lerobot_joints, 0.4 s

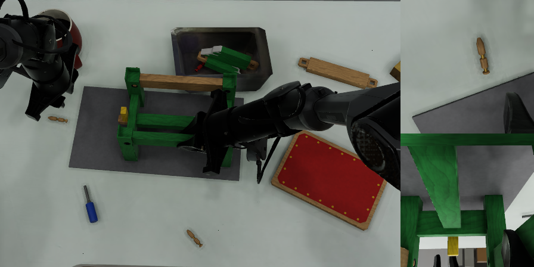R joints 30 143 -77 88 33 46, 343 54 88, 6 69 -72, -100 8 -1, 14. L joints -3 136 -82 6 36 -76, 431 282 79, 12 4 -99, 91 -40 9, 23. Camera -23 23 955, 40 1 -92, 2 -100 0
{"right_j1.pos": 29.8, "right_j2.pos": 142.8, "right_j3.pos": -77.3, "right_j4.pos": 88.4, "right_j5.pos": 32.9, "right_j6.pos": 45.9, "right_grip.pos": 14, "left_j1.pos": -3.3, "left_j2.pos": 135.5, "left_j3.pos": -82.2, "left_j4.pos": 6.0, "left_j5.pos": 35.6, "left_j6.pos": -75.6, "left_grip.pos": 23}

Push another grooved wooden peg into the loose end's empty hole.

{"right_j1.pos": 30.1, "right_j2.pos": 142.9, "right_j3.pos": -76.8, "right_j4.pos": 88.3, "right_j5.pos": 32.8, "right_j6.pos": 46.2, "right_grip.pos": 0, "left_j1.pos": -2.8, "left_j2.pos": 140.6, "left_j3.pos": -84.2, "left_j4.pos": 6.7, "left_j5.pos": 37.9, "left_j6.pos": -87.8, "left_grip.pos": 24}
